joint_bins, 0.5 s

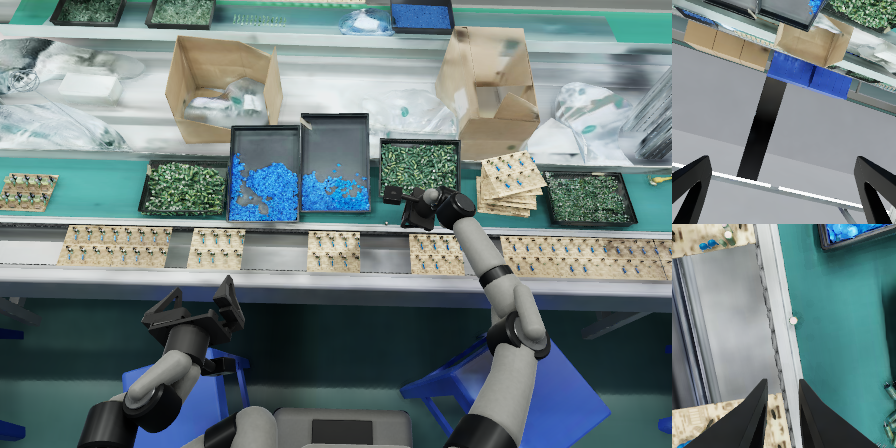R joints -65 28 -50 -64 6 28 -74, 590 -137 47, 5 36 -93, 99 -17 -1, 20. L joints 32 75 126 -135 21 -46 -84, 277 255 380, 93 3 -37, -15 94 -30, 89. Camera 42 46 1064, 47 0 -88, 3 -100 2

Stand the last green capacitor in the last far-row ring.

128 107 130 137 128 151 141 58 128 128 128 128 128 128 128 253
